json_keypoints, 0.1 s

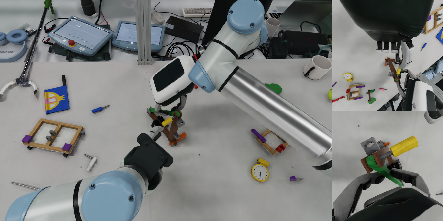R 571 -72 160, -13 -4 -99, -15 99 -2, 12, tips 21 116 198, 29 140 202, 11 102 144, -14 105 142, -31 108 141. L 478 -34 215, 85 -51 -13, -9 11 -99, 23, tips -28 101 209, -31 139 211, -15 98 148, 10 103 143, 26 109 141. Camera 189 -13 804, 52 -6 -85, -5 -100 4
{"right": {"points": [586.6, -68.0, 278.5, 573.1, -88.0, 159.9, 568.5, -56.8, 159.3], "thumb": [20.8, 115.5, 198.3], "index": [28.9, 139.5, 202.2], "middle": [11.0, 102.3, 144.2], "ring": [-14.0, 104.6, 142.1], "little": [-31.4, 107.9, 141.2]}, "left": {"points": [376.2, 26.8, 231.3, 476.4, -31.8, 194.0, 480.3, -36.4, 236.7], "thumb": [-28.3, 101.5, 209.2], "index": [-31.3, 138.5, 211.0], "middle": [-14.5, 97.9, 147.9], "ring": [9.8, 103.3, 143.4], "little": [26.4, 108.6, 140.5]}}

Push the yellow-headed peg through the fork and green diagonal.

{"right": {"points": [586.6, -68.0, 278.5, 572.3, -82.3, 159.8, 569.4, -62.5, 159.4], "thumb": [20.6, 115.0, 198.7], "index": [28.9, 138.8, 201.9]}, "left": {"points": [392.6, 19.5, 230.0, 491.5, -39.8, 188.5, 496.4, -45.1, 237.9], "thumb": [-28.1, 102.1, 208.8], "index": [-31.2, 137.8, 210.8], "ring": [9.7, 103.3, 143.1]}}
